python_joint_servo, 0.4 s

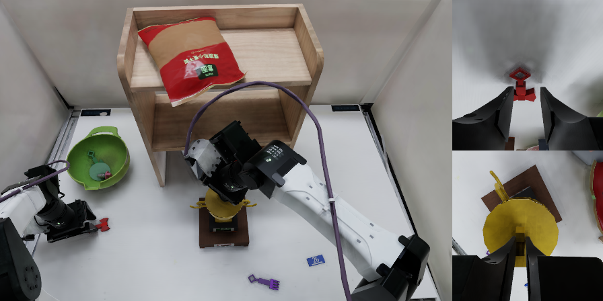R joints 43 106 107 -61 -9 -16, 299 4 203, 25 45 -86, 88 -47 1, 10. L joints 23 101 61 -50 1 -88, 288 389 23, 1 0 -100, 93 37 1, 32. Camera 0 11 831, 56 -2 -83, -1 -100 2
right.servo_j([0.754, 1.852, 1.867, -1.067, -0.164, -0.284])
right.gripper.move(0.010)
left.servo_j([0.399, 1.761, 1.069, -0.870, 0.012, -1.538])
left.gripper.move(0.032)

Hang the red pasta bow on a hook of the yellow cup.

right.servo_j([0.754, 1.864, 1.831, -1.034, -0.167, -0.284])
right.gripper.move(0.000)
left.servo_j([0.398, 1.766, 1.036, -0.848, 0.013, -1.521])
